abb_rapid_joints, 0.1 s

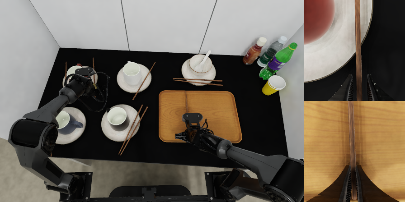R joints 48 81 -30 -24 34 65, 203 -181 21, 34 0 -94, 0 -100 0, 5. L joints -13 105 -68 16 41 -32, 410 266 36, 33 7 -94, 18 -98 -1, 17. Camera -25 -16 832, 44 0 -90, 0 -100 0
T_ROB_R: MoveAbsJ [48.0,81.2,-29.9,-24.4,33.5,64.8], vmax, fine, tool0;
T_ROB_R: g_MoveTo 5.2;
T_ROB_L: MoveAbsJ [-12.9,104.6,-68.4,15.7,41.3,-32.2], vmax, fine, tool0;
T_ROB_L: g_MoveTo 17.2;

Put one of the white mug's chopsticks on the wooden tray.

T_ROB_R: MoveAbsJ [47.6,81.4,-30.2,-23.6,33.8,63.8], vmax, fine, tool0;
T_ROB_R: g_MoveTo 15.6;
T_ROB_L: MoveAbsJ [-12.7,104.5,-68.3,15.4,41.1,-31.4], vmax, fine, tool0;
T_ROB_L: g_MoveTo 0.0;
